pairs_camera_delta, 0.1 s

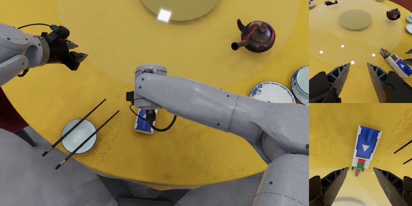R -13 -10 891, -4 10 99, -100 -1 -4, 60. L -224 -151 838, 42 -17 89, 73 65 -22, 43. Camera 940, 0 -31 -95

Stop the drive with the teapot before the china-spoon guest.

R: position x=+5 y=-1 z=-14 rotation rx=+0.5 ry=+0.0 rz=+0.1 grip=+1 | L: grip=-1
